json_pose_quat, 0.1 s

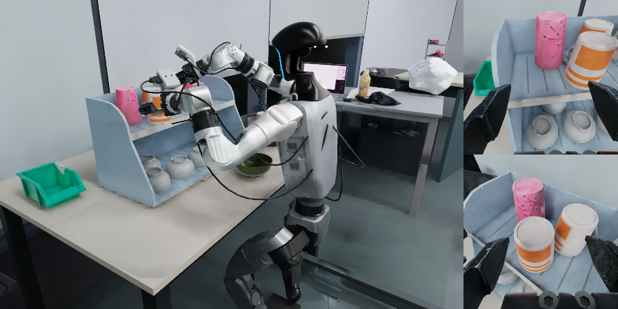R 416 94 326, 77 48 -42, 53 -85 1, 83. L 354 229 287, 95 -16 -27, -16 -99 0, 83. Camera -343 922 528, 49 -78 -37, -85 -53 0
{"right": {"position": [0.416, 0.094, 0.326], "rotation": [0.144, -0.808, -0.238, -0.519], "gripper": 0.083}, "left": {"position": [0.354, 0.229, 0.287], "rotation": [0.049, 0.793, -0.065, 0.604], "gripper": 0.083}}

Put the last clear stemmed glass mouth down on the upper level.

{"right": {"position": [0.411, 0.072, 0.336], "rotation": [0.146, -0.816, -0.220, -0.515], "gripper": 0.084}, "left": {"rotation": [0.048, 0.793, -0.065, 0.603], "gripper": 0.084}}
